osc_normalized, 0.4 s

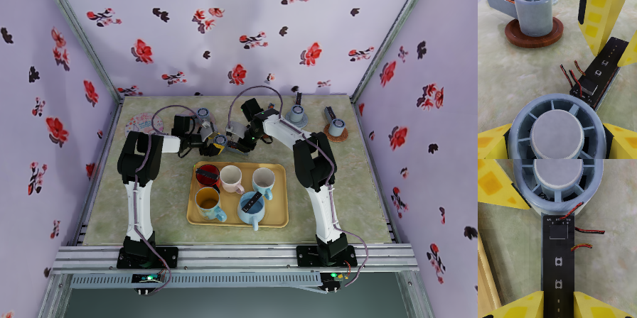R 429 -20 60, 15 39 -91, 94 -33 1, 19. L 458 71 45, 24 -88 -41, -96 -27 1, 59. Camera -168 2 960, 51 -1 -86, -1 -100 1

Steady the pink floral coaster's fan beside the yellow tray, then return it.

[0.001, -0.004, -0.031, -0.008, 0.010, -0.001, 0.31, 0.000, 0.000, 0.000, 0.000, 0.000, 0.000, 0.60]
